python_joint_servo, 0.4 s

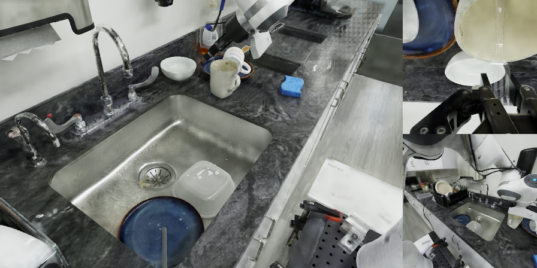R joints -15 24 -11 -109 68 154 -91, 675 -295 134, 64 8 -76, -13 99 -1, 26. Camera 210 443 519, 42 -64 -65, -81 -58 5
arm.servo_j([-0.268, 0.425, -0.196, -1.899, 1.184, 2.684, -1.581])
arm.gripper.move(0.026)

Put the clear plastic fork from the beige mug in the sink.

arm.servo_j([-0.219, 0.331, -0.255, -1.861, 0.959, 2.602, -1.331])
arm.gripper.move(0.000)
